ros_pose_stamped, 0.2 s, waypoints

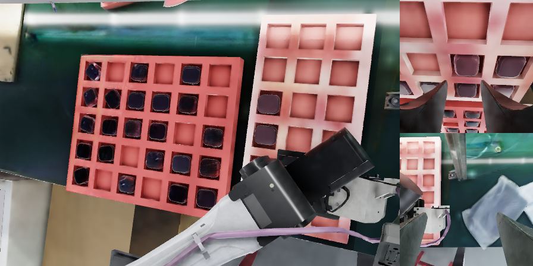R 269 -252 307, 82 -1 -57, -2 -100 -2, 87. L 271 -61 63, 5 -5 -100, -100 0 -5, 42. Camera 319 -169 723, 1 40 -92, 12 -91 -40
right_pose: {position: {x: 0.2691, y: -0.2519, z: 0.3068}, orientation: {x: -0.886, y: 0.012, z: -0.464, w: 0.002}}
right_gripper: {position: 0.0870}
left_pose: {position: {x: 0.2712, y: -0.0609, z: 0.0629}, orientation: {x: 0.705, y: -0.709, z: 0.034, w: 0.002}}
left_gripper: {position: 0.0416}

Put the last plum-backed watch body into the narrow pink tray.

right_pose: {position: {x: 0.2691, y: -0.2518, z: 0.3070}, orientation: {x: -0.886, y: 0.012, z: -0.464, w: 0.002}}
left_pose: {position: {x: 0.2762, y: -0.0661, z: 0.1143}, orientation: {x: 0.704, y: -0.708, z: 0.065, w: 0.005}}
left_gripper: {position: 0.0402}
